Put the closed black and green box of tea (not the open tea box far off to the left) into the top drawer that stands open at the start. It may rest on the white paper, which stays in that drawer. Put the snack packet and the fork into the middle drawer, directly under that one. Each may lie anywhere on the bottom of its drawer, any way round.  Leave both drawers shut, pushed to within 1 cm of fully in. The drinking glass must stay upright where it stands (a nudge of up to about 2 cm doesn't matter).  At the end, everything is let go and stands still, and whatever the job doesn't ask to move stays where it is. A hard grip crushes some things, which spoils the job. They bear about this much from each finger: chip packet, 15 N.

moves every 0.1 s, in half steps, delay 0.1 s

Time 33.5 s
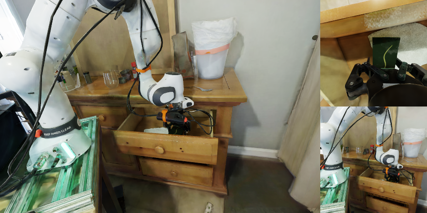C528 R510641418499600500409499542087e465476395

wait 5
R500478498
R500454498
R499424494
R495400491
R489386487
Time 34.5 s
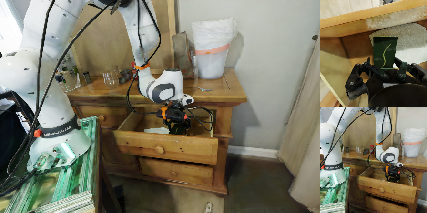C528 R511635418501600501409501542087e462472394

R485378484
R483382472
R480386460
R479410450504494504500
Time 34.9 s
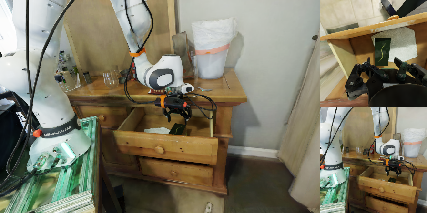C528 R511617416502600500410501544087e452459387

R479432448507492507500
R477454445509490507500
R479468446511490507500
R481478446513490507500
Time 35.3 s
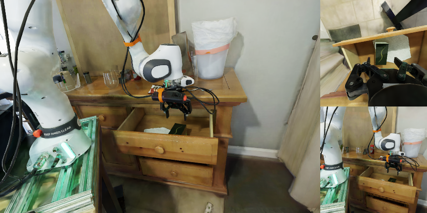C528 R509609408501600503409500541087e446453380

R483482448513490507500
R487486448514490505500
R487488448514490505500
R489490449514490505500
